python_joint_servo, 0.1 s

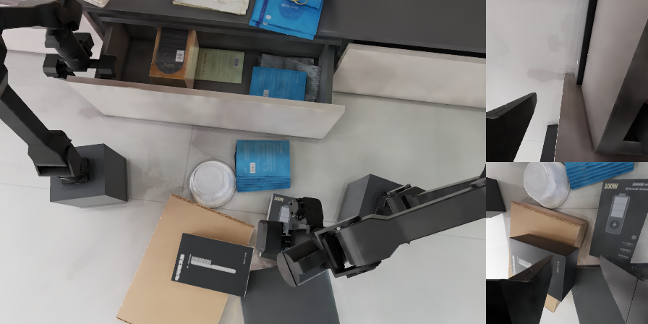R joints 43 79 49 -39 15 115, -102 -124 251, 6 43 -90, 3 -90 -43, 49. L joints 82 107 57 -48 -1 0, 268 438 148, -13 1 -99, 11 -99 -2, 85. Camera -114 -33 970, 23 2 -97, 11 -99 1
right.servo_j([0.743, 1.384, 0.858, -0.680, 0.264, 1.999])
right.gripper.move(0.049)
left.servo_j([1.431, 1.861, 0.999, -0.832, -0.018, -0.006])
left.gripper.move(0.085)

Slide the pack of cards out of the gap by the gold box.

right.gripper.move(0.050)
left.servo_j([1.431, 1.867, 0.988, -0.816, -0.019, -0.006])
left.gripper.move(0.086)
